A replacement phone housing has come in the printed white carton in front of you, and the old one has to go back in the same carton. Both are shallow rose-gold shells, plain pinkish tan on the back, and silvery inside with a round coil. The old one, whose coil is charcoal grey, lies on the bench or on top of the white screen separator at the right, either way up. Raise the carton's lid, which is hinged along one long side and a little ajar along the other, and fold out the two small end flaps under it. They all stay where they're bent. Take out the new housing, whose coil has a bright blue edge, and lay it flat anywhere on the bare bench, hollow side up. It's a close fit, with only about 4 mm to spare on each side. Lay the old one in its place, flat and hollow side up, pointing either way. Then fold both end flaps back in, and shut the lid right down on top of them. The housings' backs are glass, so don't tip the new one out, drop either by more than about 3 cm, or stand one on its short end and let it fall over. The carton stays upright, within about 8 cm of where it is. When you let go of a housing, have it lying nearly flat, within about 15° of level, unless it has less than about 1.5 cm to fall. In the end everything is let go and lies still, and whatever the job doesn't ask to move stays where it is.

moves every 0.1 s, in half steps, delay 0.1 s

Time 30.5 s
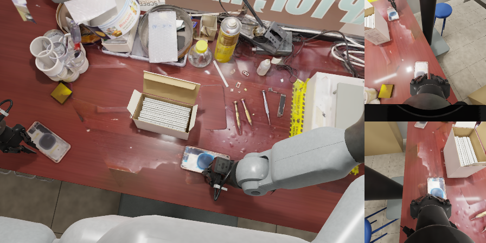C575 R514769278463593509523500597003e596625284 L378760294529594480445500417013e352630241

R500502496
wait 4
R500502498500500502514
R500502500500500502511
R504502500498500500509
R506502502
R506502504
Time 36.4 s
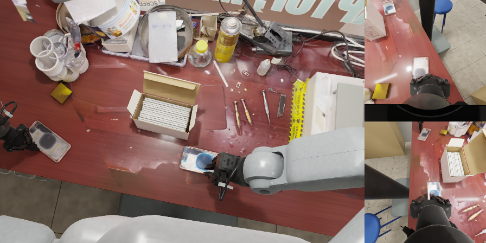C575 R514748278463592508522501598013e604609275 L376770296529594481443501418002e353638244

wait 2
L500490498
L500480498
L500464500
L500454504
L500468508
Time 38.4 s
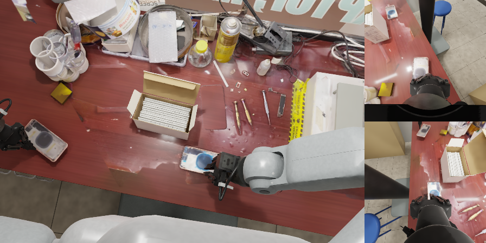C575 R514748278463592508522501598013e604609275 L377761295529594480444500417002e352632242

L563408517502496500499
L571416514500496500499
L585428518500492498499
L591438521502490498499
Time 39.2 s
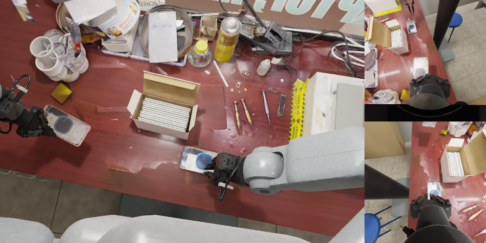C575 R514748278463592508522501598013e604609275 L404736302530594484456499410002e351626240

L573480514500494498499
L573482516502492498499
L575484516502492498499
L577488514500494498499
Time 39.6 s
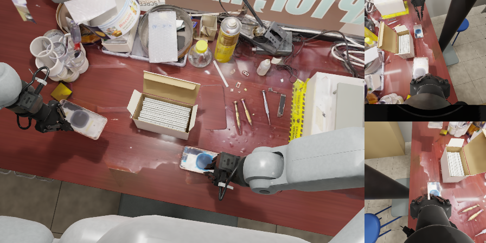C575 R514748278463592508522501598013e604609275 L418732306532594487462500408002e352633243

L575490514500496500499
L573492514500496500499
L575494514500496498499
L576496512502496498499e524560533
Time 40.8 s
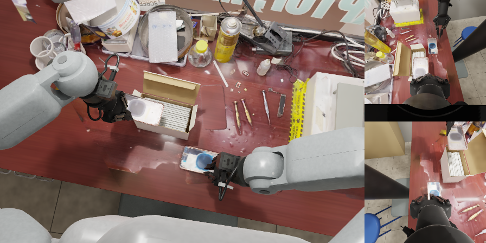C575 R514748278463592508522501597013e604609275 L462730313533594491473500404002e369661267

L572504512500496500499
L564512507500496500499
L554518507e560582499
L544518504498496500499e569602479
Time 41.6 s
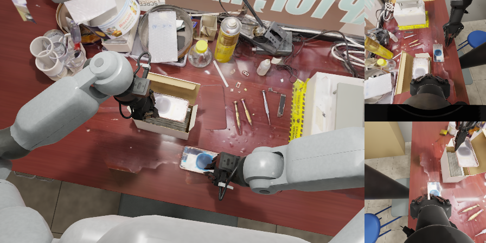C575 R514748278463592508522501597013e604609275 L480734317534594492477500403002e385679272

L504520498e489478513
L496518500
L500518498
L500518498
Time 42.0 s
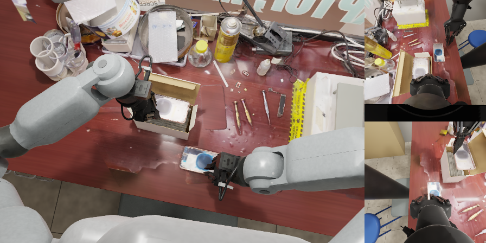C575 R514748278463592508522501597013e604609275 L480738317534594493477500403002e384677273

L502518498e494484510
L502512498e491478514
L494506500
hold
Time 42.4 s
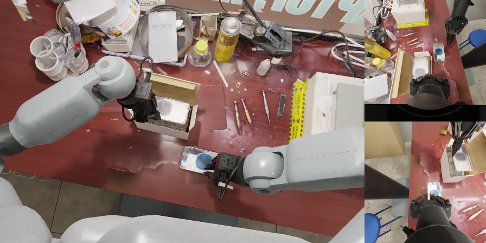C575 R514748278463592508522501597013e604609275 L481740317534594492477500403002e383675274

hold
hold
L502506496
L502512492498502502499
L502512490
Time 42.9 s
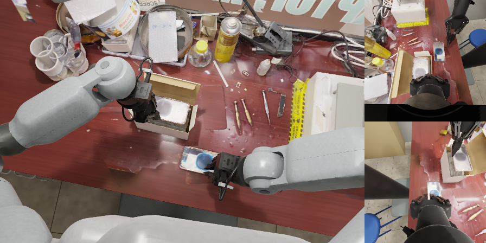C575 R514748278463592508522501597013e604609275 L480741316533594492477500403002e383674274

L504512494
L502514498e496488508
L502514498e494486508
L496514502
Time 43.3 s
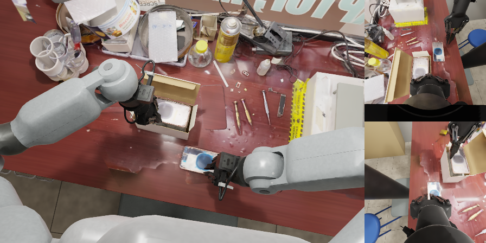C575 R514748278463592508522501597013e604609275 L481743315533594491477499403002e383674275

L500514500
L500514498
L502516496
L502516498
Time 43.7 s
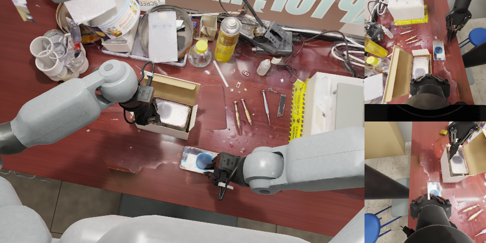C575 R514748278463592508522501597013e604609275 L480746316533594491477499403002e382674275

L502514498e498494504
L502514498e498494504
L498516500
L498514500
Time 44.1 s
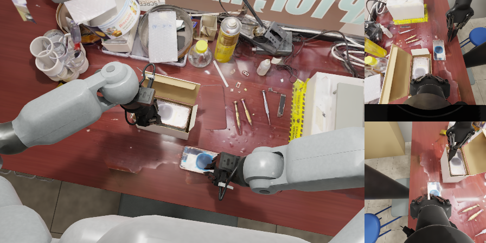C575 R514748278463592508522501597013e604609275 L481748315533594491477499403002e383673275

L500514498
L502514498
L504516496
L502518496
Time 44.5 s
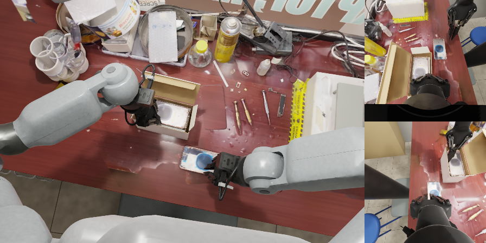C575 R514748278463592508522501597013e604609275 L480751316533594492477499403002e383674275

L500500500
L500500500
hold
hold
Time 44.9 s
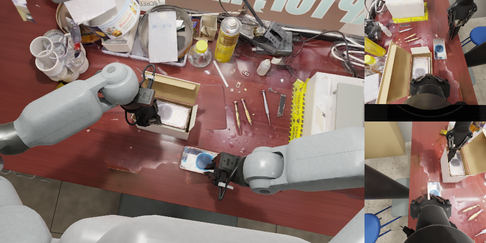C575 R514748278463592508522501597013e604609275 L480751316533594491476499403002e383674275

hold
L502502500500500500514
L502500502500500500508
L502500500500500500505
L500502496
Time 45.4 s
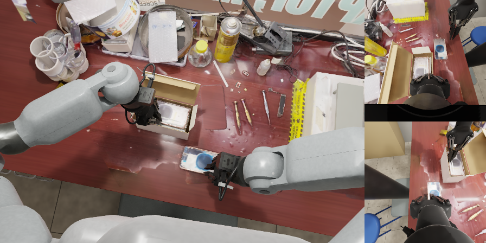C575 R514748278463592508522501597013e604609275 L481751317533594492477500403009e383674275

L500484496
L500466496
L500438498
L500420504
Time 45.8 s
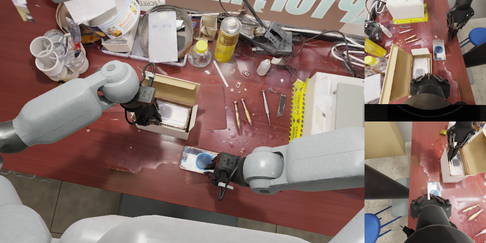C575 R514748278463592508522501597013e604609275 L481747315533594490476498403009e383673276

L502446506
L504480504
L504498496e494490502
Le492482508
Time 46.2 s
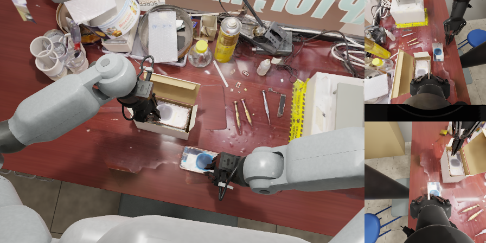C575 R514748278463592508522501597013e604609275 L481738316533594491476499403009e383673275

L496498502e492486506
Le494490502
Le494490504
Le494488504
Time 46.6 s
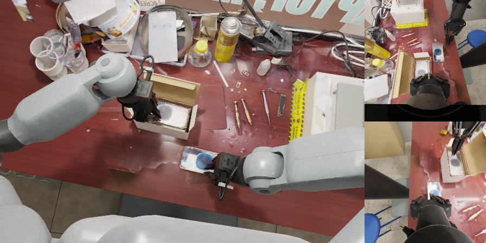C575 R514748278463592508522501597013e604609275 L481738316533594491476499403009e382672276

Le494490504
Le496490504
Le496490504
Le496490504
R503492528502500504500 L477494517500500496500
R503484556504502506500 L454486534498500490500
R510482575506502506500 L442484545498498490500
R506480574504502508495 L444484545498498492500
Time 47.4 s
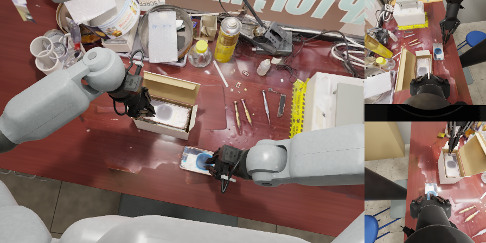C575 R514746284460591508522501597013e605607274 L475736320537592490475500403009e378670273

R508480578504502508495 L442484541498498490500e466462490
R508480575504502506500e515498481 L442486541498498490500e466458490
R508480575506502506500e517502483 L434496537498498492500
R504478576506502508500 L435500529498498490500
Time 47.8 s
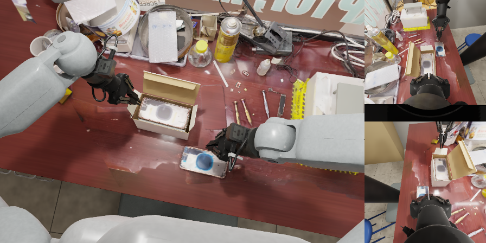C575 R515743297455589510523501597007e607605271 L464733327544589489475500403009e372664270

R506480572504502508500 L431502527498498490500
R504482574504502508494 L443510521498498492492
R500484576504502508494 L453520514496498492492e486482491
R483500555 L478538505e496492500
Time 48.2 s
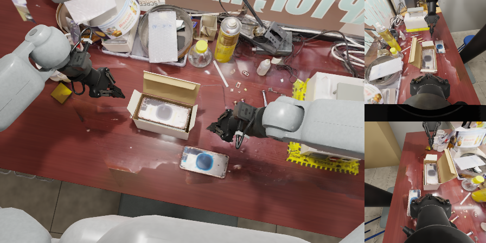C575 R516739311449585512524500597001e607605270 L453734332551585488476501403002e368661267

R467516528e481526529 L492554504
R451514510e476526531 L528532491
R445504509 L549506484
R443500511 L561494485
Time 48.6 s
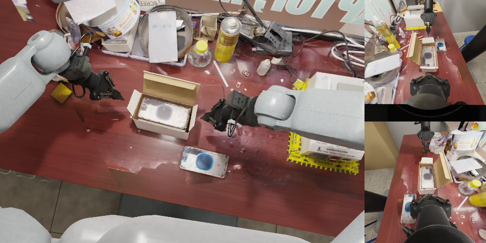C575 R510740318449585514525500597000e604609275 L453740332552585488477500403000e369661267

R445502509 L561498485
R454508506 L551506486
R462512504 L539512490
R474522503 L526522493
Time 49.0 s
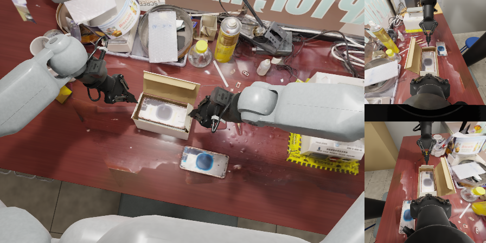C575 R500740320448585514525499597000e598611280 L463740330552585488477500403000e372664269

R480526503 L520530493e510506508
R488518499 L510520494e504500506
R492508498 L502506496
R496474498 L502470502
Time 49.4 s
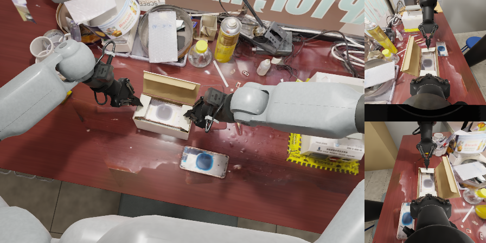C575 R497744321449585513524500597000e596613283 L466745328552585488477500403000e373665271

R496448498 L502442500
R496456504e517484483 L502454504
R500482506e512500491 L502484502
hold
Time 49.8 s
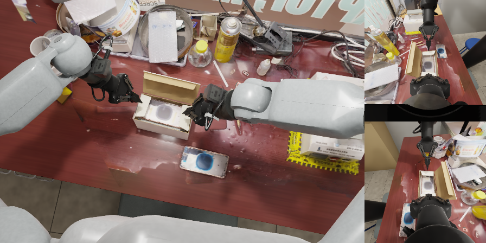C575 R497737321449585513524499597000e597610281 L467737329552585488476501403000e372663271

hold
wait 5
R531470489 L513458511
R563440481 L527416521
R575440484502502500540 L536412536
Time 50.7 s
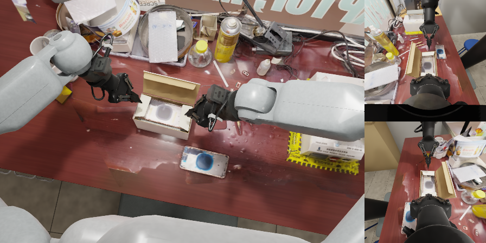C575 R500734318448585512523501597000e601609278 L468733329551585487477499403000e372662272

R569454483502502500540 L534436534502500500500
R563462475500502500538 L530450532
R563462477500502500540 L534468546e528478547
R563464475502502500540e552494416 L537490556e535478554
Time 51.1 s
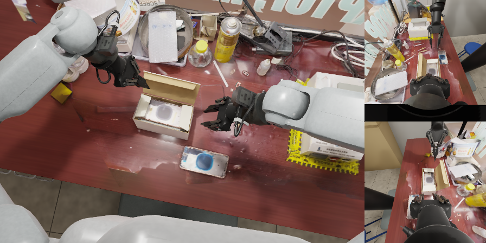C575 R513725313448585512523500597045e611602264 L474719336552585487477500403000e377660280

R563464477502502500538e552500412 L537500560
R535476486500504502522 L537508558
R512490503502504502510 L535514558
L520542535e529498525
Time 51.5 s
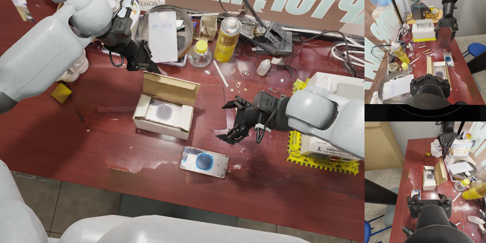C575 R522720310448585513524500597087e619601251 L482719347552585488476500403000e385658289

L507566512e512504507
L496552500
L500532492
L500526492
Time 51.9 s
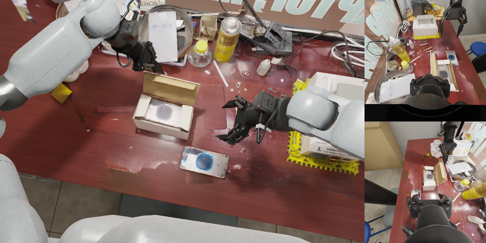C575 R523720310448584513524500597089e619601251 L484728349551585488477500403000e388659291

L494510468
L486488449
L487480439e451480470
L489484431e452480466
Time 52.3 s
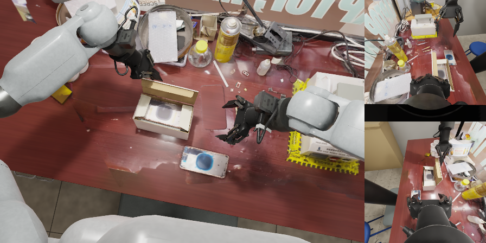C575 R523720310448584513524500597089e619601251 L482729343552585488477500403000e384659288

L489492445
L491508445
L489520439
L489520445
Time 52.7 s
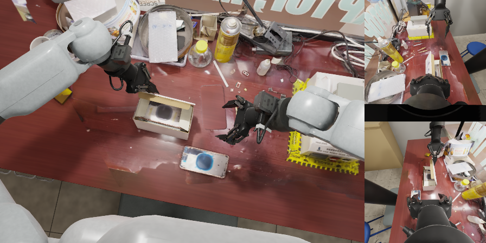C575 R523720310448584513524500597089e619601251 L480728331552585488477500403000e377657282

L492524456
L494532466
L494534468
L495526476
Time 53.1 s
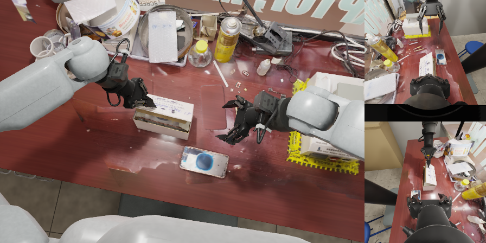C575 R523720310448584513524500597089e619601251 L478734323552585488477500403000e373658277

L497514486
L496514490
L498516492
L496518492
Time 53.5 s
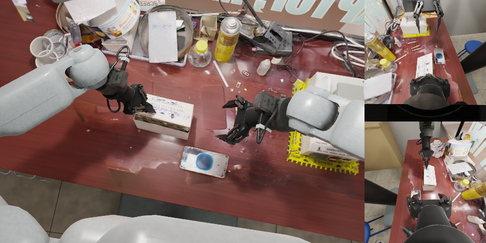C575 R523720310448584513524500597089e619601251 L477737320552585488477500403000e372658275

L498514494
L496514496
L496512496
L496512496
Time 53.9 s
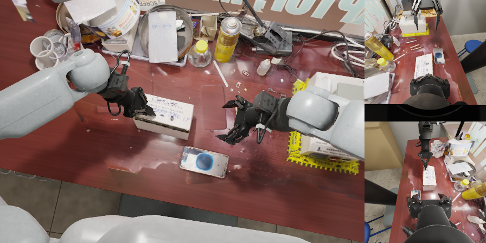C575 R523720310448584513524500597089e619601251 L477739319552585487477500403000e372659274

L496512496
L498510498
L498506500
hold
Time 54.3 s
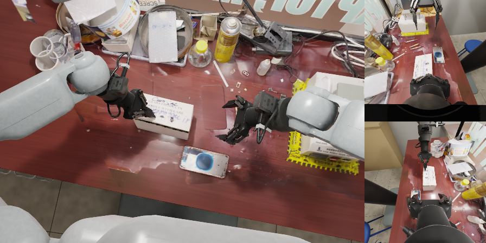C575 R523720310448584513524500597089e619601251 L477741318552585487477500403000e372659274

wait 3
L500508500
L500512498
L500514496
L502514498
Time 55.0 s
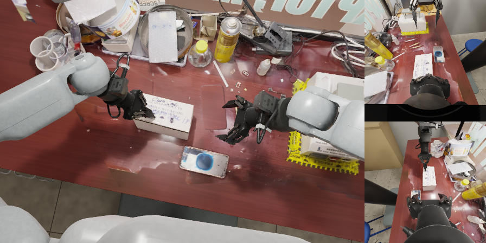C575 R523720310448584513524500597089e619601251 L477743318551585488477500403000e372660273

L502516498
L502514498
L500500500
hold
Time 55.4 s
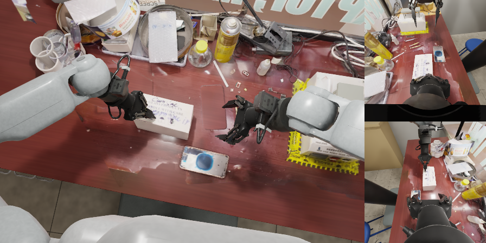C575 R523720310448584513524500597089e619601251 L477744318552585488476500403000e372660273

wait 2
L496470500500500500514
L492440502500500500506
L471426513502500498540
L451432518502500498538
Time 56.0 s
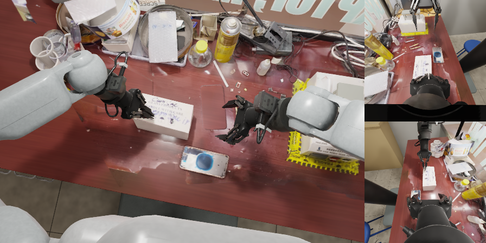C575 R523720310448584513524500597089e619601251 L475737318551585487477499403011e370657273

L435436521502500500540
L433434521502500500540
L461460516502500498540
L490486509502500498530
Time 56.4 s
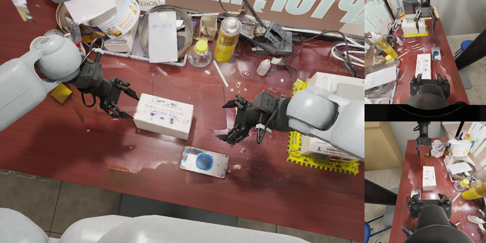C575 R523720310448584513524500597089e619601251 L463726321551585487477500403067e364650268

L502498500500500500515
L502498500500500500505
L502498500
L502498500
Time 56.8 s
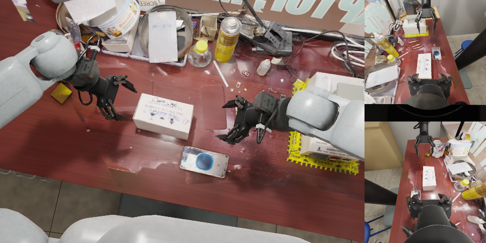C575 R523720310448584513524500597089e619601251 L462725322551585488477500403089e364649268

hold
hold
hold
hold
